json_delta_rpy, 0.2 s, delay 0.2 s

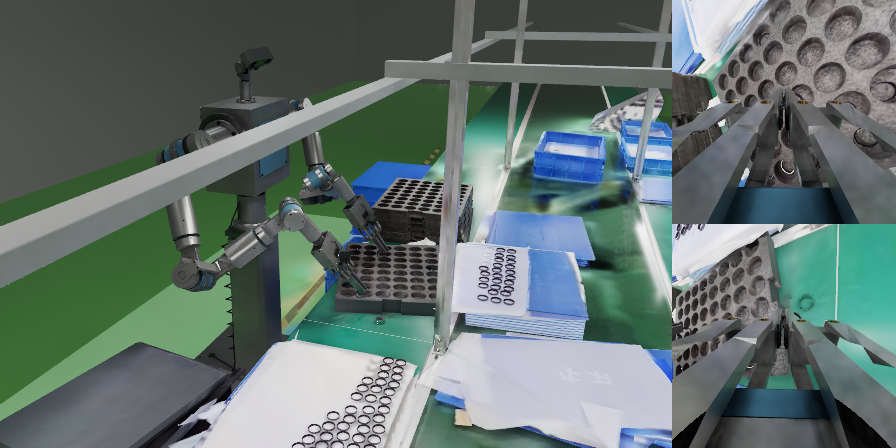R 456 -182 105, 48 38 -79, 3 -91 -42, 2. L 443 130 111, 46 28 -84, -28 -85 -44, 1. Camera 930 -1745 909, -31 89 -34, 94 33 0

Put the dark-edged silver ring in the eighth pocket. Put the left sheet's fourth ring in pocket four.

{"right": {"position": {"x": -2.9, "y": 23.0, "z": -8.5}, "rotation": {"roll": 0.4, "pitch": 0.0, "yaw": 0.1}, "grip": 0.00}, "left": {"position": {"x": -13.3, "y": -2.8, "z": -8.2}, "rotation": {"roll": 0.3, "pitch": 0.3, "yaw": 0.6}, "grip": 0.00}}
